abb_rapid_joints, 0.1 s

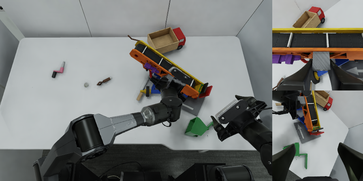R joints 6 36 -37 3 50 -44, 196 -276 260, 70 12 -70, 55 -71 43, 90. L joints -65 126 -98 57 53 -61, 349 -113 144, 75 -7 -66, -41 -83 -38, 30. Camera 2 -3 847, 40 2 -92, 1 -100 -2
T_ROB_R: MoveAbsJ [6.3,35.5,-36.7,3.0,50.5,-43.7], vmax, fine, tool0;
T_ROB_R: g_MoveTo 89.5;
T_ROB_L: MoveAbsJ [-64.7,126.2,-98.2,56.5,52.9,-60.6], vmax, fine, tool0;
T_ROB_L: g_MoveTo 29.9;

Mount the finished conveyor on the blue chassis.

T_ROB_R: g_MoveTo 90.2;
T_ROB_L: MoveAbsJ [-64.7,126.2,-98.2,56.5,52.9,-60.7], vmax, fine, tool0;
T_ROB_L: g_MoveTo 0.0;
